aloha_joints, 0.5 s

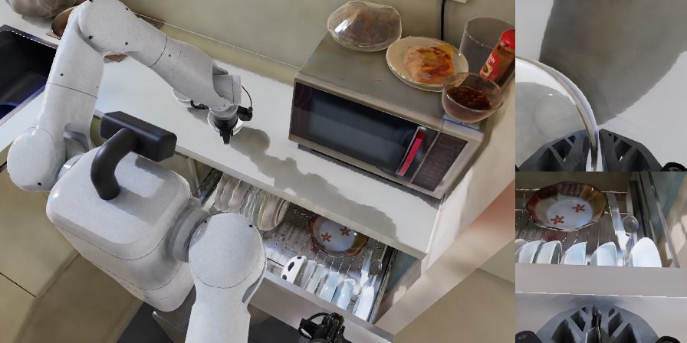R joints 13 70 -59 -114 33 -3 16, 130 -412 -96, 75 0 -66, 0 -100 0, 0. L joints -35 -82 58 -97 -123 43 10, 458 105 49, 24 14 -96, -81 -51 -28, 6. Camera -205 -362 951, 52 28 -81, 47 -88 0
[-0.618, -1.429, 1.007, -1.686, -2.146, 0.755, 0.176, 0.07, 0.219, 1.219, -1.035, -1.988, 0.572, -0.058, 0.287, 0.00]

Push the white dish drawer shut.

[-0.638, -1.475, 1.054, -1.677, -2.161, 0.717, 0.130, 0.32, 0.302, 1.190, -1.057, -1.972, 0.571, -0.039, 0.263, 0.00]
